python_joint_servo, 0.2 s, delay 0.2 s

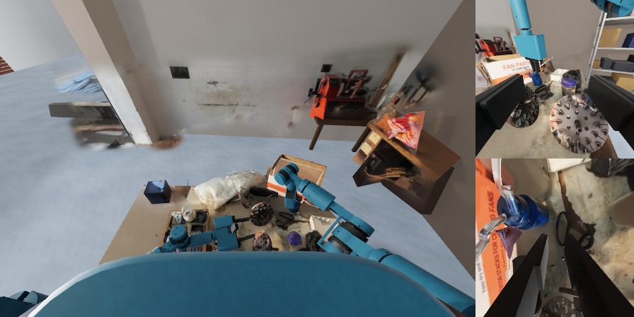R joints 138 -95 41 48 24 -96 -32, 515 -303 128, -3 -19 -98, -94 35 -4, 18. L joints -84 -90 132 -85 -93 34 101, 350 -51 208, 24 -97 -6, -97 -24 0, 71. Torso joints 432. Base. Camera 60 1 936, 72 0 -70, -1 -100 0
right.servo_j([2.413, -1.663, 0.722, 0.829, 0.414, -1.667, -0.555])
right.gripper.move(0.018)
left.servo_j([-1.470, -1.579, 2.298, -1.487, -1.617, 0.596, 1.755])
left.gripper.move(0.071)
torso.move(0.432)
base.move(0.000, 0.000, 0.000)

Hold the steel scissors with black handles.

right.servo_j([2.415, -1.662, 0.712, 0.830, 0.426, -1.667, -0.554])
right.gripper.move(0.019)
left.servo_j([-1.469, -1.604, 2.273, -1.467, -1.617, 0.621, 1.778])
left.gripper.move(0.072)
base.move(0.000, 0.000, -0.001)
